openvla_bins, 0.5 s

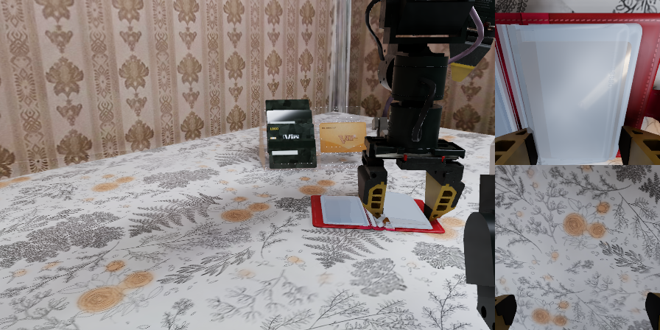R 366 -163 706, -17 92 36, 45 -26 86, 92. L 199 57 520, 0 96 28, 99 3 -10, 57. Camera 228, 0 -95 -30

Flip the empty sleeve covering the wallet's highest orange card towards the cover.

128 128 128 128 128 128 247 144 123 124 128 150 137 152
